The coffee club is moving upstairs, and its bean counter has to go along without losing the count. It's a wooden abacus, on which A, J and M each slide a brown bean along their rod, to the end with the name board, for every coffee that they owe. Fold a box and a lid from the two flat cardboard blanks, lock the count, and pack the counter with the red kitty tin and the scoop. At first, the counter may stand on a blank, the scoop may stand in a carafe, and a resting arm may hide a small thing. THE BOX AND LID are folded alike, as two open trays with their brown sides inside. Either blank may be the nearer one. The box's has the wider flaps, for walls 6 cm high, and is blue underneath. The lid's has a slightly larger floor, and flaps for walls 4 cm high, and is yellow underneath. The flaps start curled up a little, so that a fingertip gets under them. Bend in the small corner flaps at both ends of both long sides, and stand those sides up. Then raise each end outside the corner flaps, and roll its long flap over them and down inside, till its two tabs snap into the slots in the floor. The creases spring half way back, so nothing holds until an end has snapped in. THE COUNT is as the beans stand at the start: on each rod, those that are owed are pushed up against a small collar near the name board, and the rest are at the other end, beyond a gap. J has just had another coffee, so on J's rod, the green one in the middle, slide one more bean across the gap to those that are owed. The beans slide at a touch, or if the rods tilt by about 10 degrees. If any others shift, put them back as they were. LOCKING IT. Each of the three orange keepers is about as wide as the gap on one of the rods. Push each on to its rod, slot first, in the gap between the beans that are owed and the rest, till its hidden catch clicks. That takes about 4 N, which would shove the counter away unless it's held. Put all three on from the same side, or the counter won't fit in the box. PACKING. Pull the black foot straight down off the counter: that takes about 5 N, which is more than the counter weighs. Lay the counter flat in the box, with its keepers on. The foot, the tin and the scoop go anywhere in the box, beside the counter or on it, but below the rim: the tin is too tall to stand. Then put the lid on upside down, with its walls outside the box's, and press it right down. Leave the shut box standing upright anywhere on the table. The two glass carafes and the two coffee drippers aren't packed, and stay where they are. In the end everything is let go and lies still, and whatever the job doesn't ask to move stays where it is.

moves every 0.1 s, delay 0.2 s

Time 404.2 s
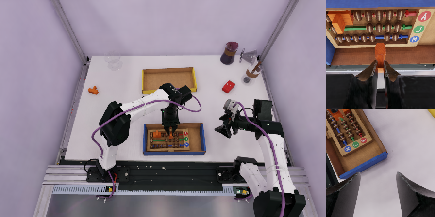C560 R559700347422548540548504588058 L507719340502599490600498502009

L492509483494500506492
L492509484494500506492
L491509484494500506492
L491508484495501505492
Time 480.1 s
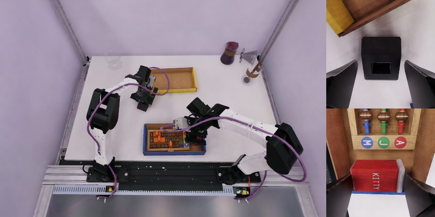C560 R535726339461592495501505600077 L471740399512594532592501461078

R496520503
R496519503
R497515502 L500500500500501500475
R498510502 L500500500500501500475
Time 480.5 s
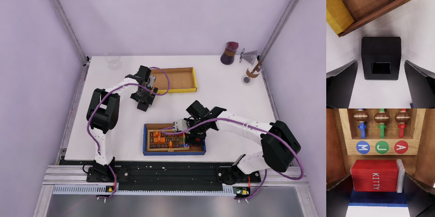C560 R534733340461592496501505600077 L471740399512594532592501461078

R498506502 L500500500500501500481
R499505501
R499505500
R500506499
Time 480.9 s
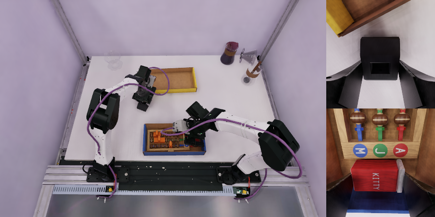C560 R534734340460592497501504600077 L471740399513594532592501461056

R500506499498499499514 L499500500500500500471
R500506499498499499509
R500506499498499499509
R500506499
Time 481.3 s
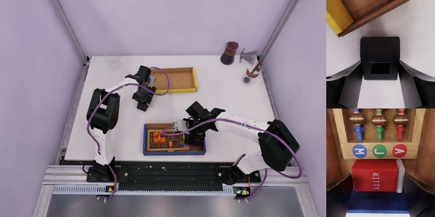C560 R534734340460592497501504600083 L471740399513594532592501460056

R501506498
R501505498
R500502499
hold
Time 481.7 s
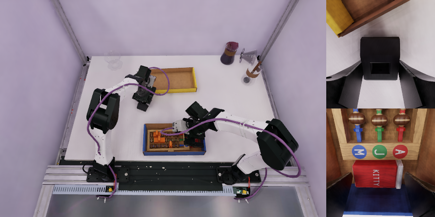C560 R534735340461592496501505600084 L471740399513594532592501460056

hold
hold
hold
hold
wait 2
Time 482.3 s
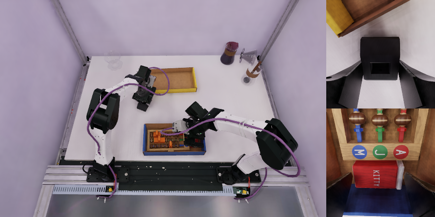C560 R534735340461592495500505600084 L471740399513594532592501460056

R499485500
R499470500
R498468500
R500458501
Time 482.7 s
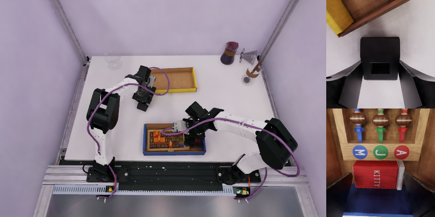C560 R534734340461592494500506600084 L471740399513594532592501460056

R505455499
R513453503502505501500 L501488499
R519453509505510504500 L502475498500498500490
R530461514507516505496 L503464497
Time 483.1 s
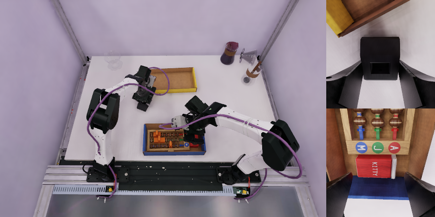C560 R532724342460592496500505600084 L471740399513594532592501460056

R535466517509519506500 L504454496500497500490
R526476513507515504500 L506455499502497500490
R527480514507516504500 L510452496503496499490
R529483516507517504500 L513452491503496500490
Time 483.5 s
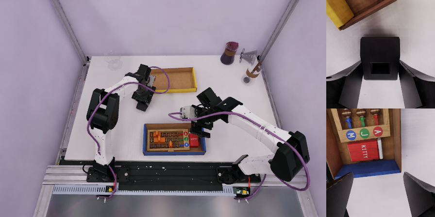C560 R541712349454588511516496599081 L470735398512595529592501461056

R526487513505515503500 L513458492503497500490
R529484516507517504494 L520459487504495500490
R528482517508517505494 L523461482505493500490
R522486514506514504495 L519465484505492500490
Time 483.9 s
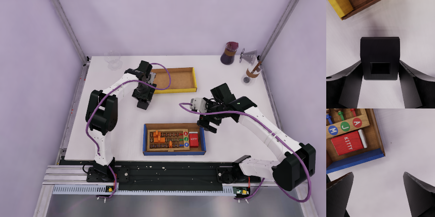C560 R549707354453585524530491595080 L473729395512595528593499463056

R525484517508516505500 L524466480505491500490
R524484519509516507500 L525469476505490500490
R519486517508514506500 L520475479504490501490
R523485521510516507494 L524475474503490501490
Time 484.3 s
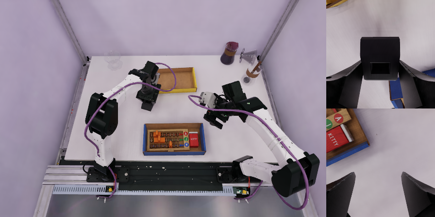C560 R557703359454582535544487589075 L480724390510595530595500469056

R522484522511516508494 L524476472503489502490
R518487519509514507500 L517479477503490502490
R523486522510516507500 L521476474504490501490
R522486524512516508500 L523473474505489501490
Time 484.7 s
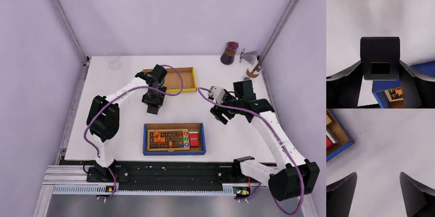C560 R567700365458577549559483579069 L488722381508595530597500474056

R518488521510514507500 L518474479505490501490
R523488524511516507494 L522473476505489501490
R523486527513517508494 L525470476506488500490
R519488523512514507495 L520470483506489500490
